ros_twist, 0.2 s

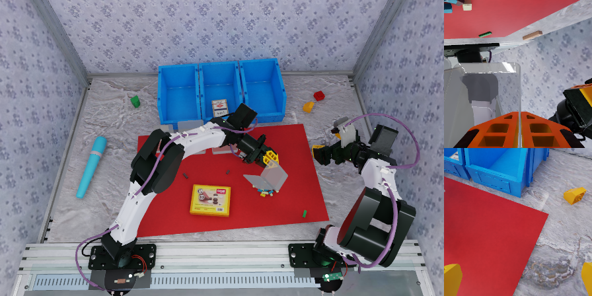R 327 -343 135, 72 45 -53, 52 -85 -1, 93. L 256 -169 117, -50 -81 -31, 79 -58 23, 1. Camera -169 -5 950, 50 0 -86, -1 -100 -1

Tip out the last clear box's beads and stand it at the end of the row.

right_twist: {linear: {x: 0.000, y: 0.000, z: 0.000}, angular: {x: 0.00, y: 0.00, z: 0.00}}
right_gripper: {position: 0.094}
left_twist: {linear: {x: 0.002, y: 0.000, z: 0.001}, angular: {x: 0.00, y: 0.00, z: 0.00}}
left_gripper: {position: 0.000}
